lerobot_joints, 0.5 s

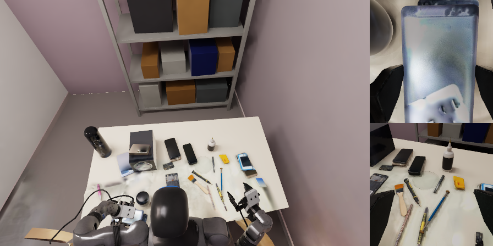R joints 12 -16 -71 -41 24 49 79, 169 -268 200, 88 40 -27, 41 -91 -3, 82. L joints -112 113 -148 -12 -11 -22 -39, 123 243 43, -6 -36 -93, -98 21 -2, 70. Camera -107 -44 1135, 57 -1 -82, -6 -100 -3
{"right_j1.pos": 12.0, "right_j2.pos": -16.2, "right_j3.pos": -70.8, "right_j4.pos": -40.7, "right_j5.pos": 24.4, "right_j6.pos": 48.7, "right_j7.pos": 79.4, "right_grip.pos": 100, "left_j1.pos": -111.6, "left_j2.pos": 112.6, "left_j3.pos": -148.1, "left_j4.pos": -12.2, "left_j5.pos": -11.0, "left_j6.pos": -22.1, "left_j7.pos": -39.4, "left_grip.pos": 85}

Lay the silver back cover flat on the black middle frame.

{"right_j1.pos": 12.0, "right_j2.pos": -16.2, "right_j3.pos": -70.8, "right_j4.pos": -40.7, "right_j5.pos": 24.4, "right_j6.pos": 48.7, "right_j7.pos": 79.4, "right_grip.pos": 100, "left_j1.pos": -107.7, "left_j2.pos": 108.1, "left_j3.pos": -149.4, "left_j4.pos": -13.8, "left_j5.pos": -10.4, "left_j6.pos": -20.7, "left_j7.pos": -35.1, "left_grip.pos": 36}
